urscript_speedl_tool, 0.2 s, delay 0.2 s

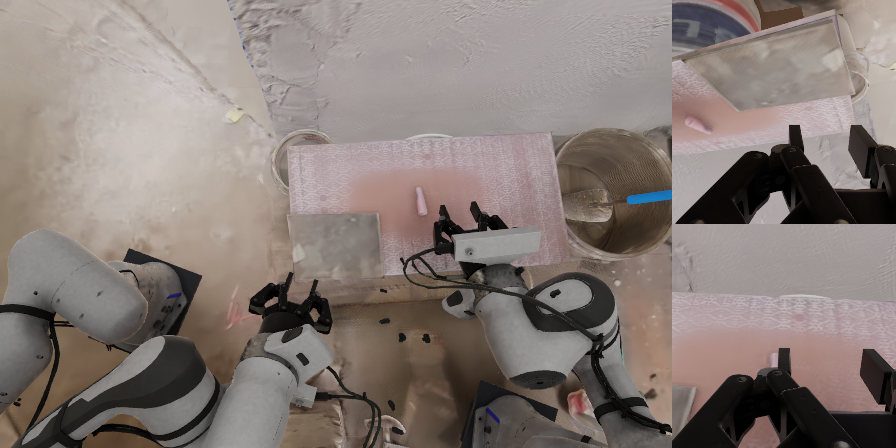R 264 801 172, -10 57 82, 99 0 12, 57. L -33 783 30, 18 76 63, -96 0 28, 42. Camera 1242, 4 98 18, 100 -4 0

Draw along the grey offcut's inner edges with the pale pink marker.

speedl(in_tool([0.000, 0.000, 0.000, 0.00, 0.00, 0.00]), a=5) # right
rq_move(93) # right
speedl(in_tool([0.000, 0.000, 0.000, 0.00, 0.00, 0.00]), a=5) # left
rq_move(134) # left
